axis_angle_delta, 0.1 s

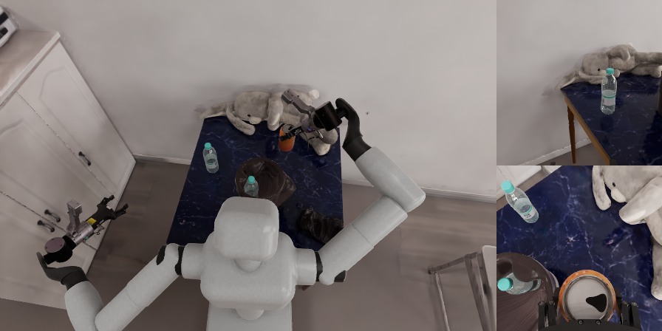R 524 -138 385, 40 39 -83, 70 -72 -1, 65. L 256 546 236, 85 -44 -28, -46 -89 -1, 71. Camera -195 -17 1263, 54 3 -84, 5 -100 -1

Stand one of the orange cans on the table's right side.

right position: 0.8 -1.1 -3.4; rotation: -0.80 -0.45 -0.41 1.1; gripper: 5.9
left gripper: 7.1
